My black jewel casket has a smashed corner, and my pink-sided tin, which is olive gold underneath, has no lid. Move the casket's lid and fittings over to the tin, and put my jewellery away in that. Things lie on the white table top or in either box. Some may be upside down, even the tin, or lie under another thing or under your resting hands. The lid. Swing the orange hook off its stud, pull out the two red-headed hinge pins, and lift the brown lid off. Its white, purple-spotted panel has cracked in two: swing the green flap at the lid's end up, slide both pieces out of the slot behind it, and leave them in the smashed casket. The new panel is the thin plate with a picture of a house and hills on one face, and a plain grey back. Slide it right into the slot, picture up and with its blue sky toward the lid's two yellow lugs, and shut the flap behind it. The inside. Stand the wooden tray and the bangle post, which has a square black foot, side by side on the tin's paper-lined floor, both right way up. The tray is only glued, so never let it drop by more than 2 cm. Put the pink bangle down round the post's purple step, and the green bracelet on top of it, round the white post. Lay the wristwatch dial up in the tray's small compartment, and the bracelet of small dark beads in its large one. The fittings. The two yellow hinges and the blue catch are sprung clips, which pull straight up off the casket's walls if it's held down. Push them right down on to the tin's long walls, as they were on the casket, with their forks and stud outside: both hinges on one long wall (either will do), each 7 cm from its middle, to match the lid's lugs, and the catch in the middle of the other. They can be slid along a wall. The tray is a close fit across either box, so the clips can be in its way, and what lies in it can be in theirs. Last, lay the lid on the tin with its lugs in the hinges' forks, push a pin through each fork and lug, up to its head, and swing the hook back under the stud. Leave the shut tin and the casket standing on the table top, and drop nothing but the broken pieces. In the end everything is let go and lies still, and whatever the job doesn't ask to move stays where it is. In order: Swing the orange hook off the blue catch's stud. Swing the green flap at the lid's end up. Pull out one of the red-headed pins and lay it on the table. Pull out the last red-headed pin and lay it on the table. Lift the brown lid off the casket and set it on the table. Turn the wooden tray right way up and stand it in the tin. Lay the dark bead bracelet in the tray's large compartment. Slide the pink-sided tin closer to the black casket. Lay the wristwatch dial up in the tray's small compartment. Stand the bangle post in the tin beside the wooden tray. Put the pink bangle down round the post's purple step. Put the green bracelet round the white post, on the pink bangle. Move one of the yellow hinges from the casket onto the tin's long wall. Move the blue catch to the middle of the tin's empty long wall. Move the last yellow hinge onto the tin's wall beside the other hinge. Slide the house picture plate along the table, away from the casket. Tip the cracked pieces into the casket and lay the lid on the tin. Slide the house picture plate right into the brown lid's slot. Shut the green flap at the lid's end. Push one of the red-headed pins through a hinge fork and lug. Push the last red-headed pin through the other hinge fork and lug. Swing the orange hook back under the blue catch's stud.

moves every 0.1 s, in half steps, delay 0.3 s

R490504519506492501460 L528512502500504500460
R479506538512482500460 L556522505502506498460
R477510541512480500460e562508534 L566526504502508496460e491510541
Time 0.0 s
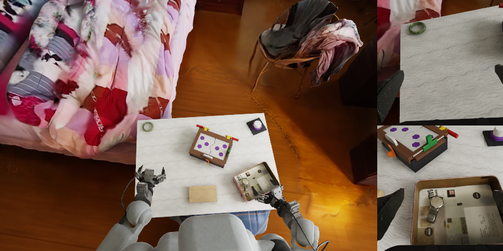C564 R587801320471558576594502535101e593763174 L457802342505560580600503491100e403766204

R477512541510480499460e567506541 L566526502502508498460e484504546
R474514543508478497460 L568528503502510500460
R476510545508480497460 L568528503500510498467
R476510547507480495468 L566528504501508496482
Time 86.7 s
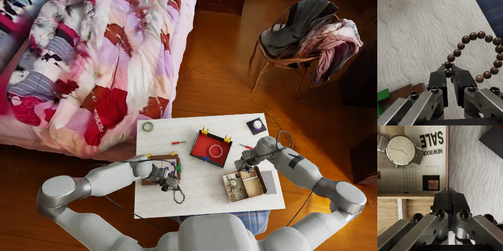C564 R568833339475597495475499597002e643731282 L489824314547587486472500404008e392705284

R447494489500508502498
R438496494500514500499
R447496489500508502498e487524510
R447496491500508502498e485526508
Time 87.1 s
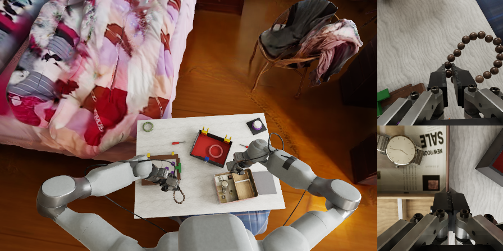C564 R558833338475597497484499599002e641733285 L489824314547587486472500404008e392705284

R440498492500514500499
R445494491501506504498
R455494492502506502499
R458496497500510500498e472378581
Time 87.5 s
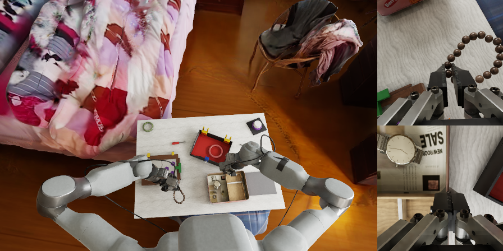C564 R547834336475597499493499600002e638736288 L489824314547587486472500404008e392705284

R468494498501508494499e462390578
R485496504503504494499
R484502502502502498499
R484508500500504500498
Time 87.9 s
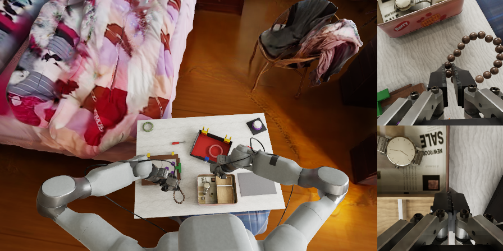C564 R536833334472596500499500600002e633728298 L489824314547587486472500404008e392705284

R486508500
R490504503
R492500503e484472518
R496502503e484466518
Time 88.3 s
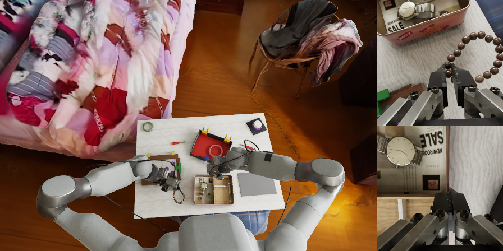C564 R532835333474597501502499600002e629721304 L489824314547587487472500404008e392705284

R501504508
R501508506
R498508504e486478514
R498504502e486476512
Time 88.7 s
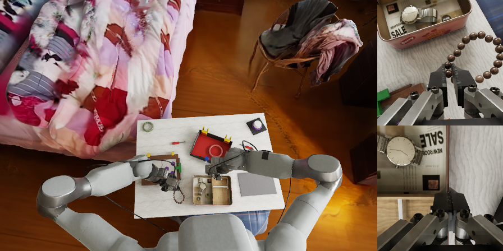C564 R531836333474597501502499600002e626717307 L489824314547587487472500404008e392705284

R501500504
R502500502
R502500502
R502500502
